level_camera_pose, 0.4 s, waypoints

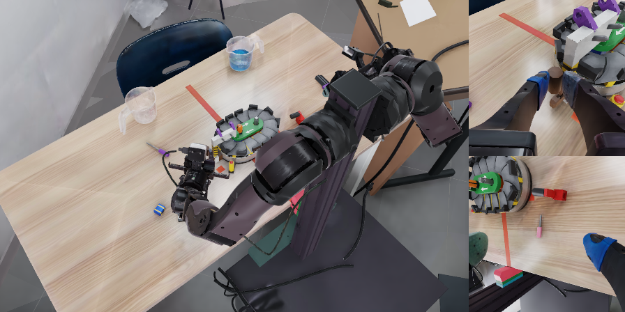R 282 950 806, -66 74 7, 69 57 45, 92. L -80 1023 663, 21 27 94, 98 0 -22, 13. Camera 1105, 0 85 53, 100 0 0
R570737451434574507569557545092 L480756416521527594598500478013

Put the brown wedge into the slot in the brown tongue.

R570737451434574507569557545093 L480757416521527594598501478000
